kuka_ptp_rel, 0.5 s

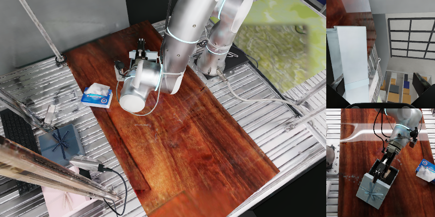R joints 27 -42 -6 120 -34 3 76, 336 -197 138, -48 -84 -27, -13 -24 96, 96. Camera 610 508 893, -23 -39 -89, -88 47 3

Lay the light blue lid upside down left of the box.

PTP_REL {A1 3.85, A2 -8.12, A3 -1.43, A4 -6.99, A5 1.25, A6 -10.47, A7 0.01}
GRIP(96.0)
